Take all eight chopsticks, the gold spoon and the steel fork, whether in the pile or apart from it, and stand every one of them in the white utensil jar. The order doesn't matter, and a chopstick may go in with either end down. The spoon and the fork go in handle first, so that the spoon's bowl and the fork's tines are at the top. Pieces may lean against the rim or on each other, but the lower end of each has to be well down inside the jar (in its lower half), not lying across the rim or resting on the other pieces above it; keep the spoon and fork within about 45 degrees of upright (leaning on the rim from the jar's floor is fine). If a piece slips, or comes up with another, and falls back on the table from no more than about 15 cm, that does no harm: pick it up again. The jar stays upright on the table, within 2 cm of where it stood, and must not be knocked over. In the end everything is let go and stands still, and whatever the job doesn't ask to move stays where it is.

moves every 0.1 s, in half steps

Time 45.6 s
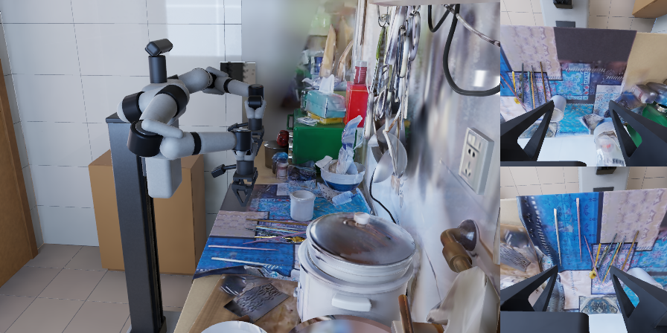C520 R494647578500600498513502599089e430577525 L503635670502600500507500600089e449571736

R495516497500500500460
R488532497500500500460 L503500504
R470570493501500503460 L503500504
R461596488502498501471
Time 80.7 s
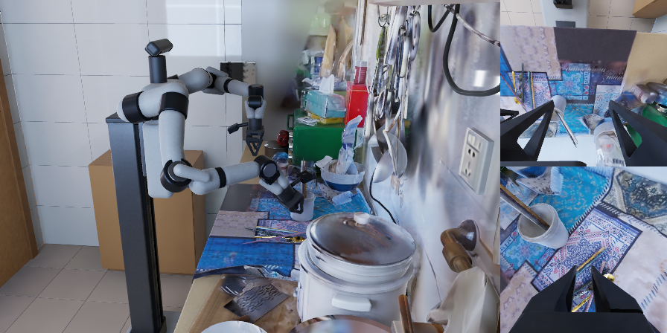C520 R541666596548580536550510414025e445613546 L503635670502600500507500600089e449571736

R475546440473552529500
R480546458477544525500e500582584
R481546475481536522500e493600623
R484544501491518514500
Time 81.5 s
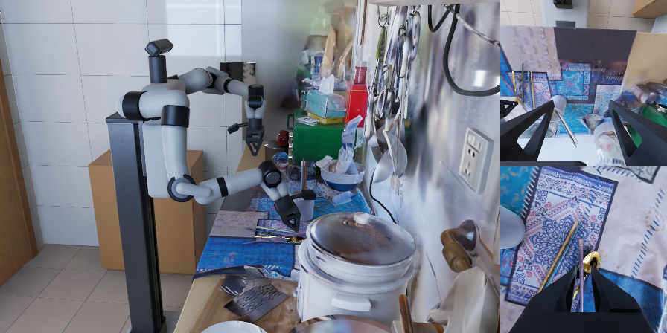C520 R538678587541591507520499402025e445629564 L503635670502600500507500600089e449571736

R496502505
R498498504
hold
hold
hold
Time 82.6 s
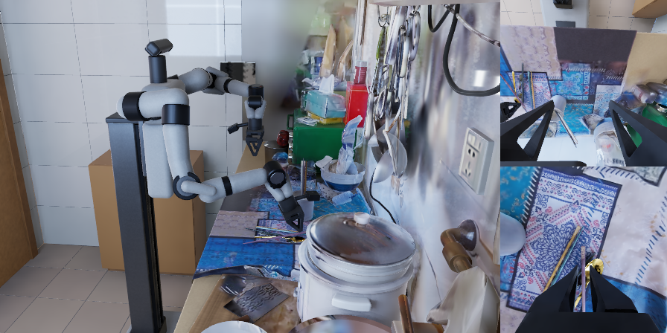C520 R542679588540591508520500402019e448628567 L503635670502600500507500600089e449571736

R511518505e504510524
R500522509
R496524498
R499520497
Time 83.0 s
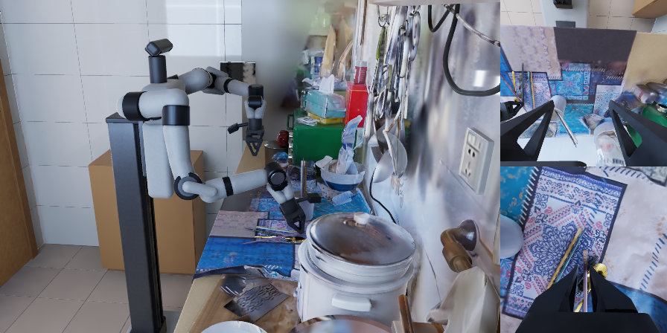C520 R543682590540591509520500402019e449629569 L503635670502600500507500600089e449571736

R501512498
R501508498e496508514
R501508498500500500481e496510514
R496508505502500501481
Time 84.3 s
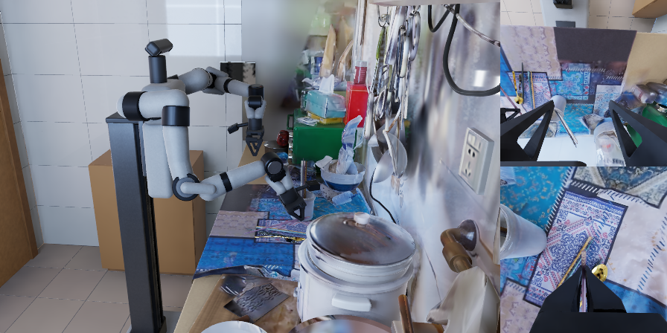C520 R544669596545587521530507405006e447629567 L503635670502600500507500600089e449571736

R509380566530462474495
R512376569530458468495
R514372575534456465495
R508380581536454466495
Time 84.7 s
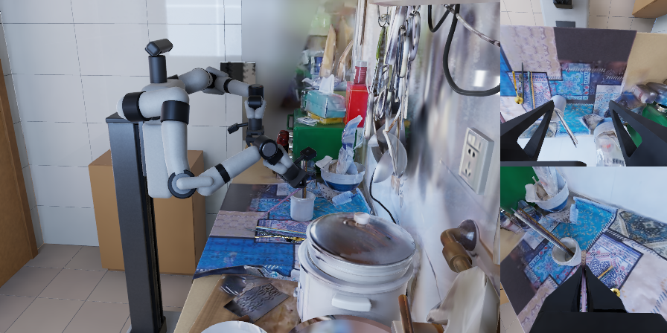C520 R547643611552566555559519422006e447623557 L503635670502600500507500600089e449571736

R508384586537452464495
R508388592539450463495
R509394595542448462495
R510414591541450464495
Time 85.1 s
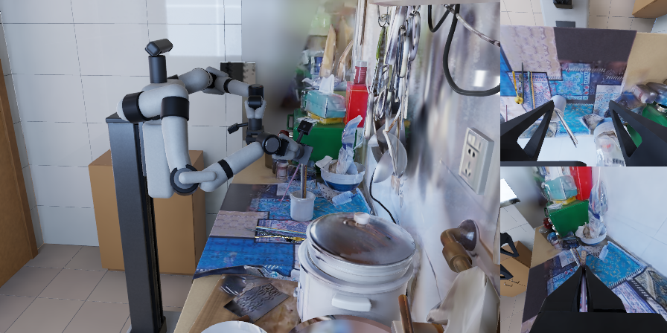C520 R548620630539531587588517455006e450619555 L503635670502600500507500600089e449571736

R510426593542450462495
R507442585538456467495
R508458572531462472495
R507490547520474481495
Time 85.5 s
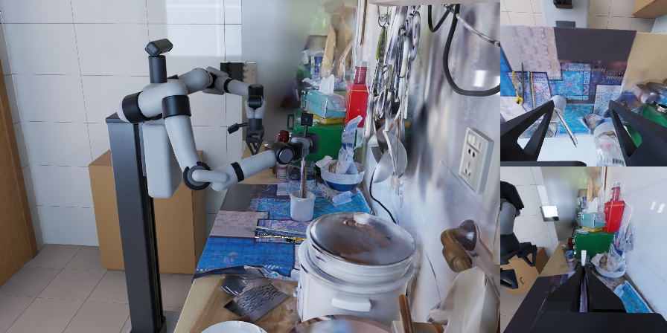C520 R550610645514502599599503486006e457619564 L503635670502600500507500600089e449571736

R502516528512484488495
R499558506507492494495
R499588493
R497594488
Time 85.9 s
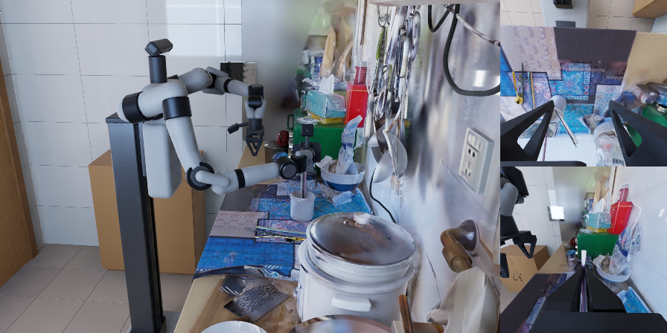C520 R550622646509498600600499491006e458621569 L503635670502600500507500600089e449571736

R497580488
R498546495
R502526496
R501508498
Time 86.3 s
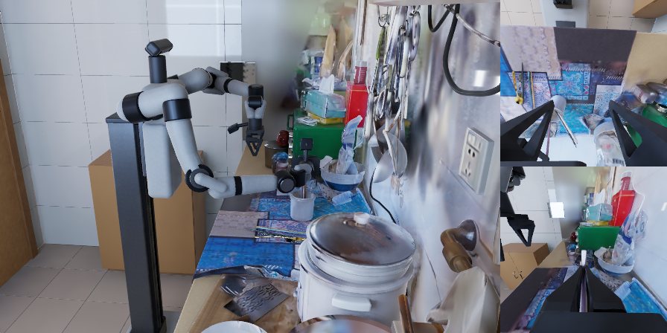C520 R550631644508498600600500492006e457623571 L503635670502600500507500600089e449571736

hold
hold
hold
R500500500500500500521
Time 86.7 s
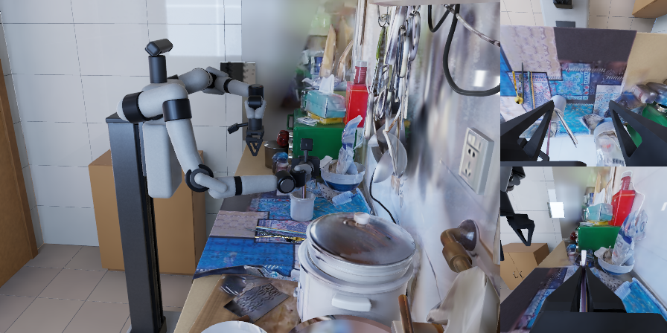C520 R550631644508498600600500492006e457623571 L503635670502600500507500600089e449571736

R500500500500500500521
R498506495494496495515
R495510487486490491500
R488524470471480482500
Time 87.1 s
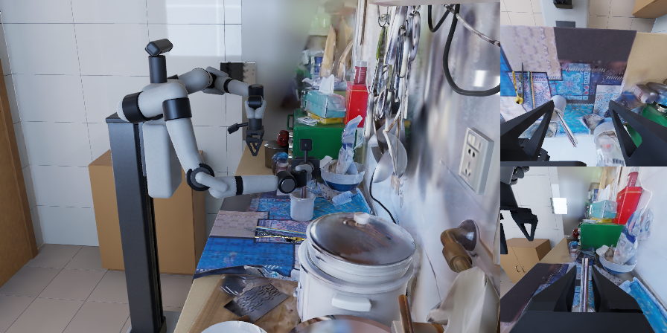C520 R548633643503504600600495498025e459621570 L503635670502600500507500600089e449571736

R483534457458472472500
R476548447450468470500
R473556443448466469500
R468564441449464467509
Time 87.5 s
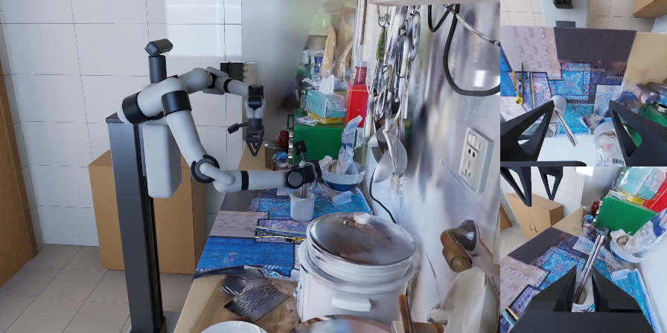C520 R543643633485539591593475526027e463613565 L503635670502600500507500600089e449571736

R466568440448464469509e517448468
R464570439450464470505e514446465
R469566435449466467500
R473564434450468465500
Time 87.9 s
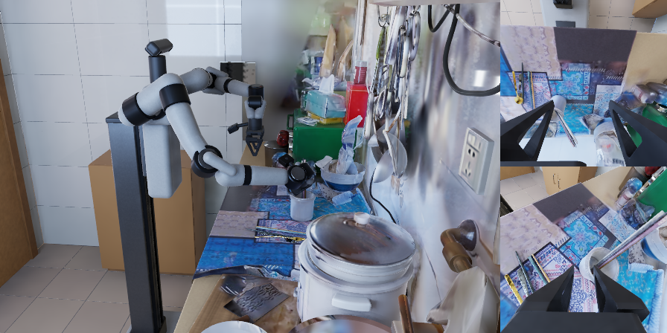C520 R536658621477573565576472559033e465605560 L503635670502600500507500600089e449571736

R471564440452466466500
R468562450453464469500e495468473
R472558452451466468500e493468472
R481546451450466465500
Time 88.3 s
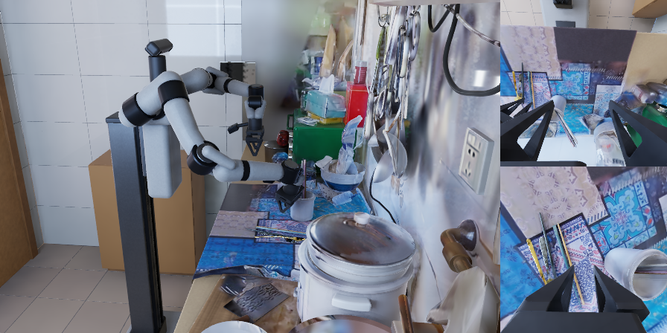C520 R528672611484595528550484585033e464601555 L503635670502600500507500600089e449571736

R484542459454466465500
R488542468463472471500
R489542477468476478500
R494536489484490488500
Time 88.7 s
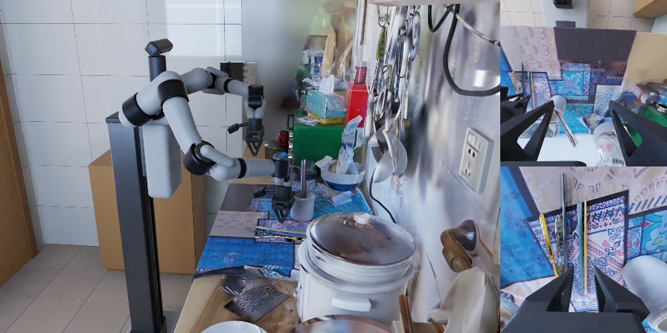C520 R527680604500600500530500595033e462600553 L503635670502600500507500600089e449571736

R495532502
R499520502
R498508504
R500502504
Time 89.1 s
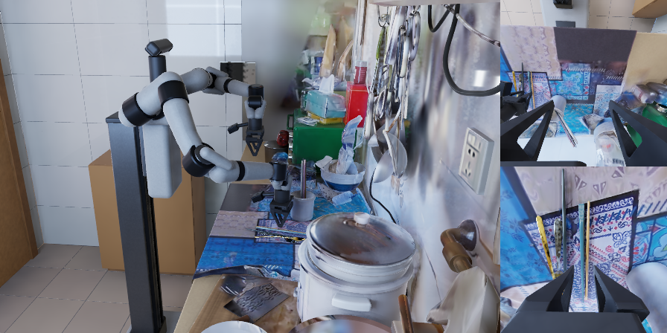C520 R526683604500600499530501595033e461602553 L503635670502600500507500600089e449571736

hold
R500500504
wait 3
R499512502
R499524502499502502500
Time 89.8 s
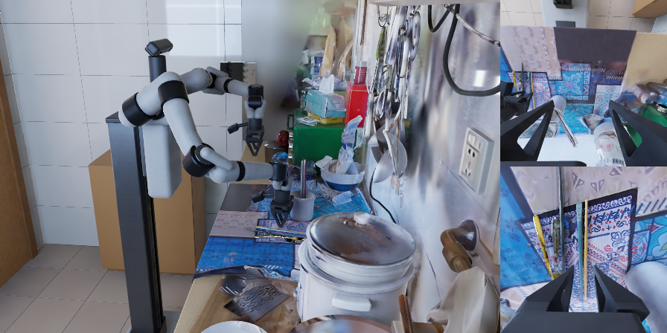C520 R527683604501600500530500595033e461602553 L503635670502600500507500600089e449571736

R496532500
R496528500
R497518501
R499514502
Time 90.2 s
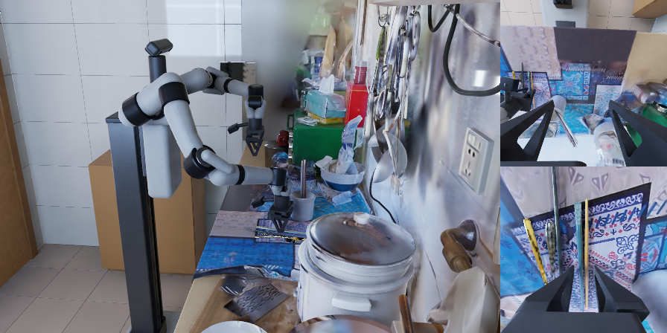C520 R526689604500600499532501595033e461604556 L503635670502600500507500600089e449571736

R499508502
R498506499
R498504499500498500467
R498504499500498500467
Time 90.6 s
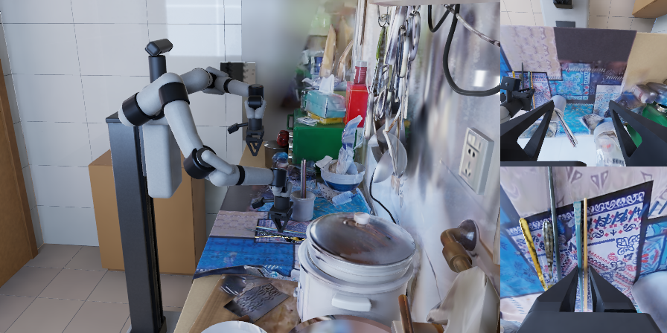C520 R526690605500600499531501595014e462605556 L503635670502600500507500600089e449571736

R498504499500500500482
R497504496499500502491
R497504496499500502491
R497504496499500502491
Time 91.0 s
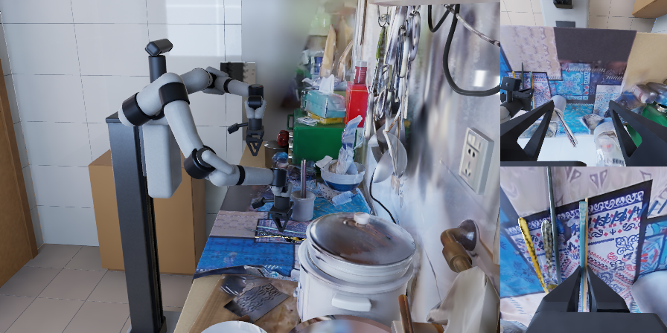C520 R526690605500600500531500595010e462605556 L503635670502600500507500600089e449571736

R497504496
R497504496
R496502498
R496502498
hold
R498486499
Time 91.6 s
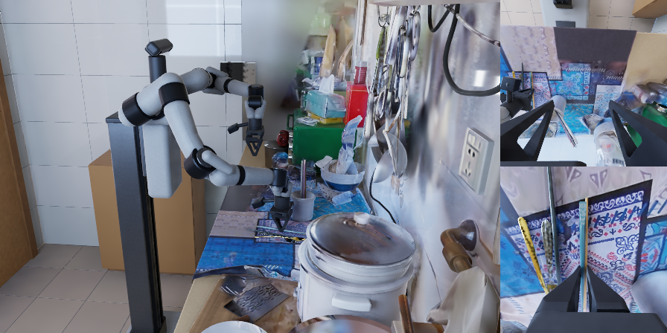C520 R526690605500600500531500595010e462605556 L503635670502600500507500600089e449571736

R500472500
R509432513511510505491
R520398527522520510491
R539368540534534516491
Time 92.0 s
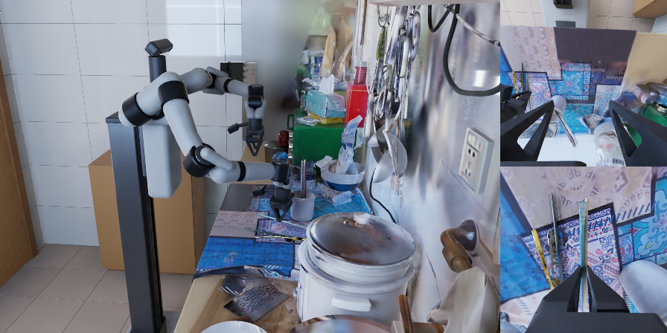C520 R526678609491599512542493591010e462602554 L503635670502600500507500600089e449571736

R544358547543544522491
R538366555545546526491
R534372560546546528491
R534382560547546531491e511476496
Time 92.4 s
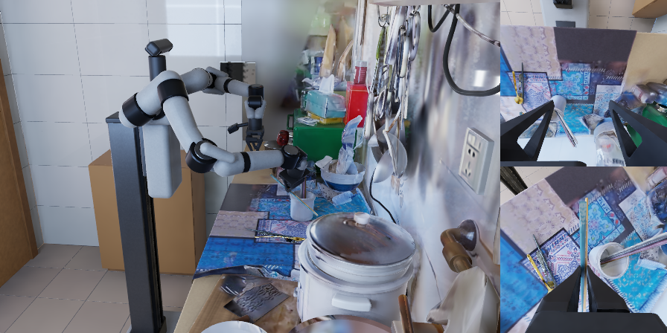C520 R533652620481585549574480565010e463598552 L503635670502600500507500600089e449571736

R535386563548546529491e508480497
R540396561547550527491
R536410561549548527491
R530426563550546530491
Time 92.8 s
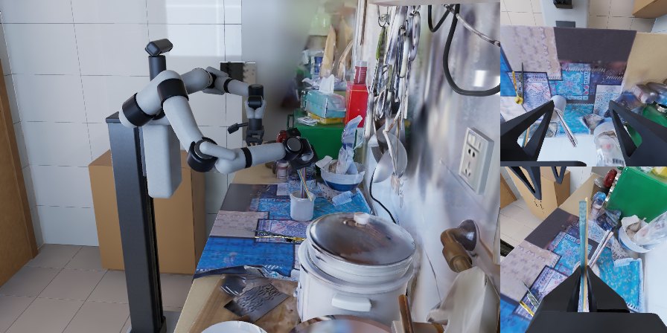C520 R541633631489559580595483526010e464599553 L503635670502600500507500600089e449571736

R529436565550546530491
R523450559544540525491
R521462550536534521491
R514492531525522514491
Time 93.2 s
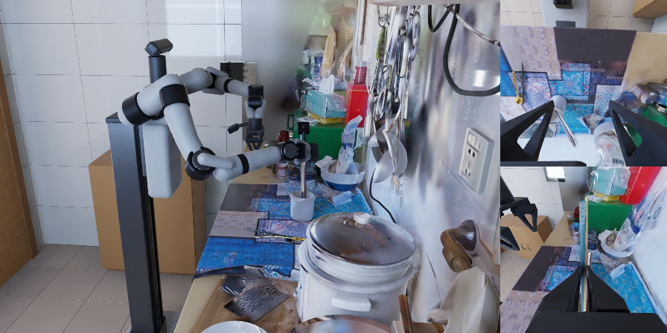C520 R546626641505533594600498495010e461607555 L503635670502600500507500600089e449571736

R507512519514512507491
R498548504508506502491
R498574490
R495582487
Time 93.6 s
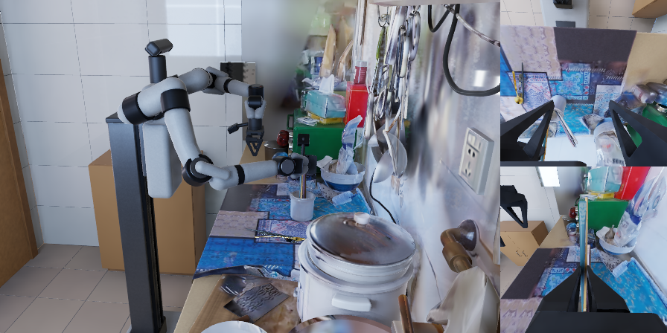C520 R546638641509529595600501490010e459613558 L503635670502600500507500600089e449571736

R493566490
R496532500
R501514503
R503496504
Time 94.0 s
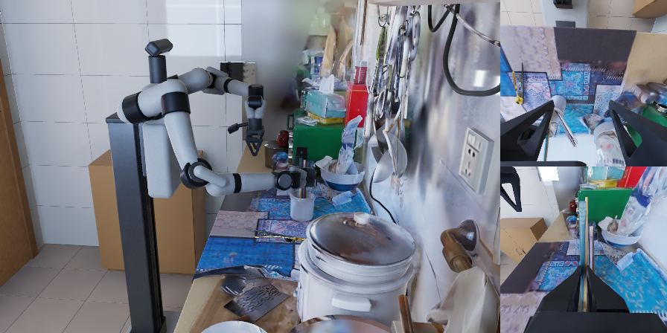C520 R545648639509529595600501490010e457616560 L503635670502600500507500600089e449571736

R504488502
R504486502
R504488502
R503488504
R503490504
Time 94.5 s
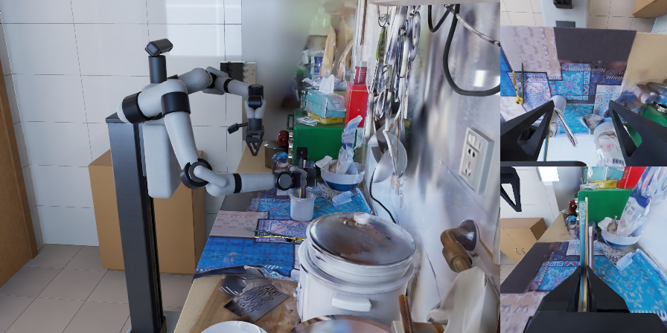C520 R546647639509529595600501491010e457616560 L503635670502600500507500600089e449571736

R501492503
R502496501
R502496501
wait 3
R500498500500500500523
R500500500500500500523
R494502493493494497518
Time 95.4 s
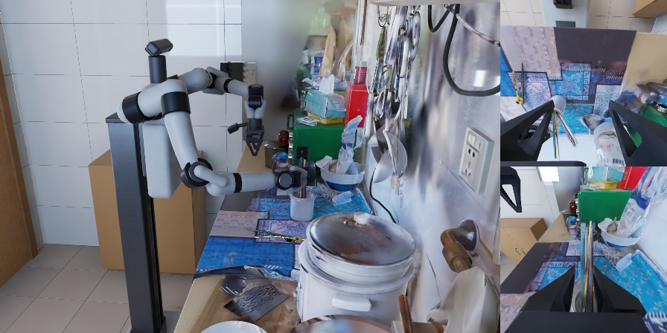C520 R546647640508529595600500491030e458615560 L503635670502600500507500600089e449571736

R489506486487488494500
R473516468472476485500
R459532452459466479500
R444544441454460476500
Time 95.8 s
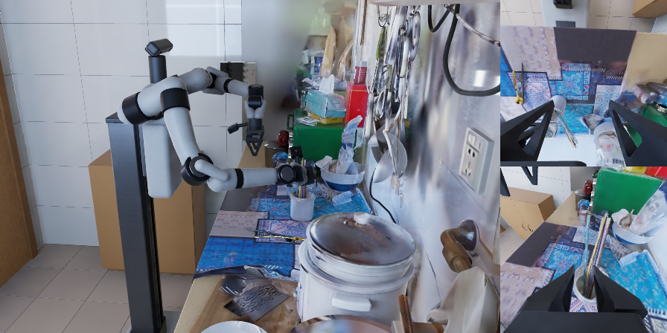C520 R540650633496548587598487512031e458610555 L503635670502600500507500600089e449571736

R439546436453458473500
R429552436451458473492
R425556434451460473492
R423560433452460475495
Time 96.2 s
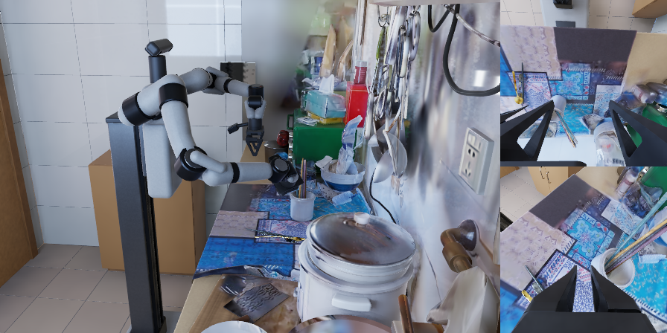C520 R525660622485577562585478547023e455602547 L503635670502600500507500600089e449571736

R426560432452460475500
R428558437452460475500
R432554442453460473500
R441548448455460474500
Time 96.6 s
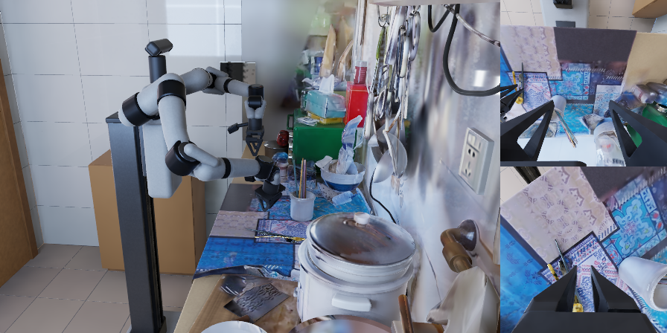C520 R511672610488596527562486577023e451596541 L503635670502600500507500600089e449571736

R447542453455460474500
R462538464462466478500
R472538474468474483500
R489536481482488492500
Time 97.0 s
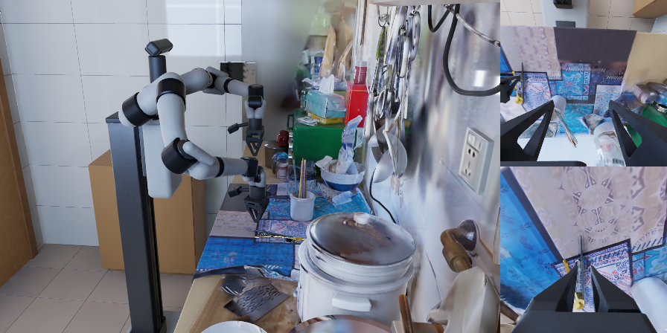C520 R503680604500600501541499591023e449594540 L503635670502600500507500600089e449571736

R494532495
R498520499
R497512496
R498506499e494510499
